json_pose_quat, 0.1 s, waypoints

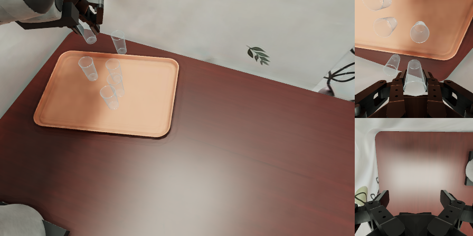R 328 -309 316, 0 0 -100, -100 -1 0, 85. L 433 374 99, 30 5 -95, -37 93 -7, 28. Camera 89 29 494, 45 18 -88, 35 -94 -1
{"right": {"position": [0.328, -0.309, 0.316], "rotation": [0.002, -0.711, 0.703, 0.000], "gripper": 0.085}, "left": {"position": [0.433, 0.374, 0.099], "rotation": [0.155, -0.191, 0.969, -0.005], "gripper": 0.028}}

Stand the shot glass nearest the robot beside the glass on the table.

{"left": {"position": [0.444, 0.396, 0.096], "rotation": [0.171, -0.179, 0.968, 0.032]}}
